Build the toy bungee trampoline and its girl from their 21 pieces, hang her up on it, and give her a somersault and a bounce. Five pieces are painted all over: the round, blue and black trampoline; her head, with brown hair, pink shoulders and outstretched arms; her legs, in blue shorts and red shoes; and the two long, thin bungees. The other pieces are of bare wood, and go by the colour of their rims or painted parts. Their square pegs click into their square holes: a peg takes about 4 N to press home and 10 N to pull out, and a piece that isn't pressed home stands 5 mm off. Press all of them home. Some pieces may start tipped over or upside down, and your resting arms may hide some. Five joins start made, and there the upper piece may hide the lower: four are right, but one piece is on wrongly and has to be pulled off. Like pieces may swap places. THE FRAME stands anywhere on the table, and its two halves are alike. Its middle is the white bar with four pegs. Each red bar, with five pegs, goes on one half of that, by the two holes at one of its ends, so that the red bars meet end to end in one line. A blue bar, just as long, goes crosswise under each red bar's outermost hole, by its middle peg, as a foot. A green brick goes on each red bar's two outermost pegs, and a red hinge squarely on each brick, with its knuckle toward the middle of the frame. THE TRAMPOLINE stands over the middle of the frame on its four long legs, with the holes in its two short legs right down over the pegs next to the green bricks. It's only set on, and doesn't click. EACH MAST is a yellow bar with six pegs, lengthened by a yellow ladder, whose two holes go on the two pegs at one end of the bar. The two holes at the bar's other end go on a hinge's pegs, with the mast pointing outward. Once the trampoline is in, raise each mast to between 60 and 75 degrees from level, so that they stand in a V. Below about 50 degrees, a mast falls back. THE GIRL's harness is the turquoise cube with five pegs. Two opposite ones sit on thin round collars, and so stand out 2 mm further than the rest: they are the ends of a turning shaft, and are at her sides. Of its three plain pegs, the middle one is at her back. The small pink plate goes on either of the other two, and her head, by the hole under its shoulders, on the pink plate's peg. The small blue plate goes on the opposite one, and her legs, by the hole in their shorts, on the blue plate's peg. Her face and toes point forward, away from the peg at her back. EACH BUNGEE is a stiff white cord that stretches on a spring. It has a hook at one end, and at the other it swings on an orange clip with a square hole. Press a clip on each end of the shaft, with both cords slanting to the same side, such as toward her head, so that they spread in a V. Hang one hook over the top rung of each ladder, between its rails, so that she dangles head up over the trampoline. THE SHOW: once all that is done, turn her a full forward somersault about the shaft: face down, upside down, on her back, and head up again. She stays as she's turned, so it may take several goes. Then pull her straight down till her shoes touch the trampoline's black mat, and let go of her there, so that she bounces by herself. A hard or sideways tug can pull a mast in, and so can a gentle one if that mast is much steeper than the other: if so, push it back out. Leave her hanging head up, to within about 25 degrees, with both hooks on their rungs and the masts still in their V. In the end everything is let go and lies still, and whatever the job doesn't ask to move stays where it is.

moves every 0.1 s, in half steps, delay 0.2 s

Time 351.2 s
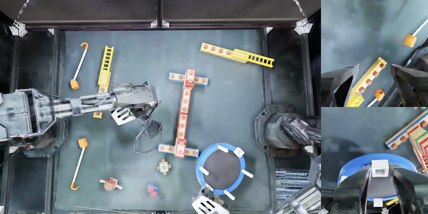C583 R533678205495593537433469568023 L460689265451584477564553556049

R448438534505532534490 L486502472483460517500
R450440535505532534490 L487500473483460517500
R451442536505532534490 L490498473481460519500
R454442536505532534490 L493496473481460519500
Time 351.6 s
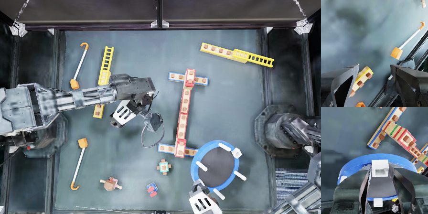C583 R526672210488589543451457576023 L458690261451578461546562564049

R456444537505532534490 L494492474481460519496
R456446537505532534490 L496492475481462519500
R457448538505532534490 L499488477480462520500
R457450538505532534490 L501488478480462520500
